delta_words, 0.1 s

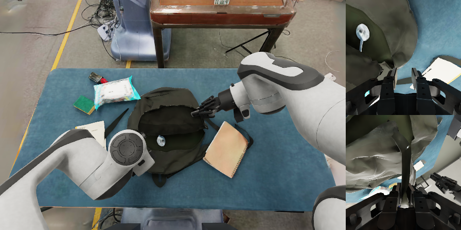R 76 667 304, -84 53 -13, -20 -52 -83, 11. L -181 689 177, -23 94 26, -76 -1 -65, 26. Camera 855, -2 91 40, 100 2 0

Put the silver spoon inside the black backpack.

R left 2 down 27 near 37 tipaway 9 cw 1 tipleft 1 close 11 L left 19 up 2 near 3 tipnear 4 ccw 8 tipright 2 close 1
